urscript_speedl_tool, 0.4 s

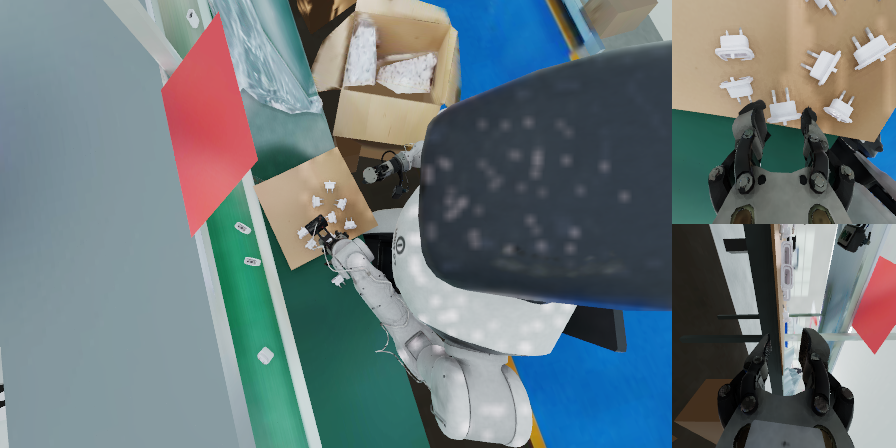R 113 995 341, -89 -1 -46, 0 -100 1, 40. L -21 958 104, -27 90 33, 77 0 64, 45. Camera 1007, 0 99 16, 100 0 0

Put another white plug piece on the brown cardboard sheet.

speedl(in_tool([0.000, 0.000, 0.000, 0.00, 0.00, 0.00]), a=5) # right
rq_move(171) # right
speedl(in_tool([-0.009, 0.013, 0.053, 0.01, 0.01, 0.00]), a=5) # left
rq_move(120) # left
